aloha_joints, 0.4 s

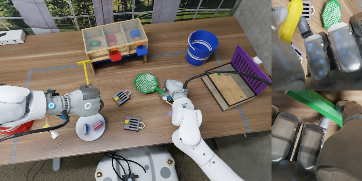R joints -61 -22 -27 -114 -65 -51 31, 521 -182 10, 14 16 -98, -78 62 -1, 15, tips -53 -149 231, -51 -173 232, -23 -143 136, -2 -144 133, 17 -150 125. L joints 28 69 31 -127 86 -56 6, 455 132 171, 72 7 -69, 11 -99 1, 15, tips -75 151 216, -75 176 218, -45 148 126, -24 151 123, -4 157 116. Camera 158 3 772, 46 -6 -89, -15 -99 -1
[0.480, 1.203, 0.542, -2.212, 1.506, -0.973, 0.100, 0.16, -0.075, 0.151, 0.216, -0.075, 0.176, 0.218, -0.045, 0.148, 0.126, -0.024, 0.151, 0.123, -0.004, 0.157, 0.116, -1.066, -0.382, -0.468, -1.988, -1.128, -0.885, 0.537, 0.16, -0.053, -0.149, 0.231, -0.051, -0.173, 0.232, -0.023, -0.143, 0.136, -0.002, -0.144, 0.133, 0.017, -0.150, 0.125]

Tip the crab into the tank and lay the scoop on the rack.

[0.480, 1.203, 0.542, -2.212, 1.506, -0.973, 0.100, 0.00, -0.075, 0.150, 0.217, -0.075, 0.175, 0.218, -0.045, 0.148, 0.126, -0.024, 0.151, 0.123, -0.004, 0.157, 0.116, -1.002, -0.414, -0.526, -2.117, -1.272, -0.999, 0.766, 0.00, -0.053, -0.149, 0.231, -0.051, -0.174, 0.232, -0.023, -0.143, 0.136, -0.002, -0.144, 0.133, 0.017, -0.150, 0.125]
